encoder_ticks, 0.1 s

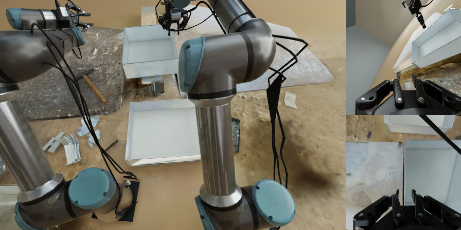R joints 104 -49 48 -100 -91 4, 761 74 267, 20 4 -98, -19 98 0, 42. L joints 113 -53 77 -166 -143 -90, 768 502 324, 74 -55 -38, -58 -25 -78, 41. Camera -111 -8 766, 58 7 -81, 8 -100 -3
3237,1488,2589,910,1014,2089,42,3337,1448,2928,163,421,1025,41

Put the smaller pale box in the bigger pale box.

3238,1489,2612,885,1014,2090,42,3337,1448,2928,163,421,1025,42
